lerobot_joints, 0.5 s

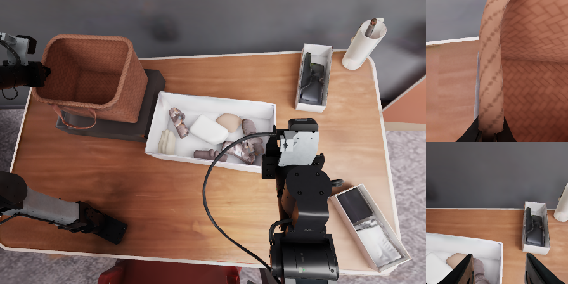R joints 22 76 79 -25 0 0, 390 -154 368, 86 35 -37, 38 -93 0, 41. L joints 39 100 98 -52 10 21, 373 572 244, 56 23 -80, 27 -96 -9, 8. Camera 214 -144 868, 20 22 -95, 38 -91 -13
{"right_j1.pos": 21.8, "right_j2.pos": 75.5, "right_j3.pos": 79.3, "right_j4.pos": -25.4, "right_j5.pos": -0.2, "right_j6.pos": -0.1, "right_grip.pos": 42, "left_j1.pos": 38.7, "left_j2.pos": 100.3, "left_j3.pos": 98.1, "left_j4.pos": -51.9, "left_j5.pos": 9.9, "left_j6.pos": 21.3, "left_grip.pos": 8}

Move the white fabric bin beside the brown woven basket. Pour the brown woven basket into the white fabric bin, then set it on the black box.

{"right_j1.pos": 21.7, "right_j2.pos": 75.4, "right_j3.pos": 79.6, "right_j4.pos": -25.7, "right_j5.pos": -0.4, "right_j6.pos": -0.3, "right_grip.pos": 42, "left_j1.pos": 38.9, "left_j2.pos": 100.1, "left_j3.pos": 98.8, "left_j4.pos": -53.0, "left_j5.pos": 10.0, "left_j6.pos": 21.2, "left_grip.pos": 50}
